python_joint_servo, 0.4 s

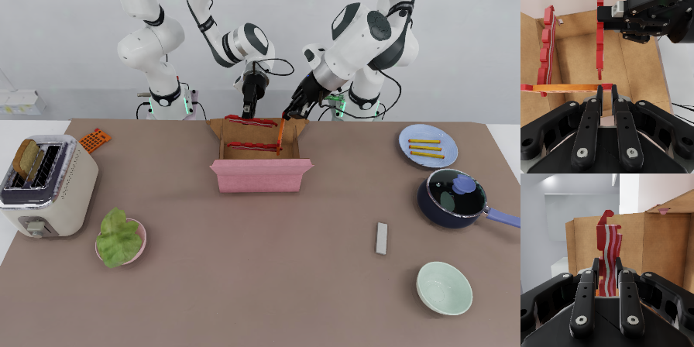R joints 47 -6 29 -150 -89 97 -125, 341 -66 190, 98 -17 -4, -4 1 -100, 22. L joints -21 -19 -13 -132 -38 117 85, 361 56 228, -11 -48 -87, -99 17 3, 13. Camera 1052 -32 900, -58 1 -81, 0 100 2
right.servo_j([0.821, -0.108, 0.507, -2.618, -1.548, 1.688, -2.182])
right.gripper.move(0.022)
left.servo_j([-0.373, -0.327, -0.235, -2.299, -0.658, 2.047, 1.480])
left.gripper.move(0.013)

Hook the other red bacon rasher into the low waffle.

right.servo_j([0.814, -0.123, 0.514, -2.626, -1.548, 1.690, -2.167])
right.gripper.move(0.000)
left.gripper.move(0.000)
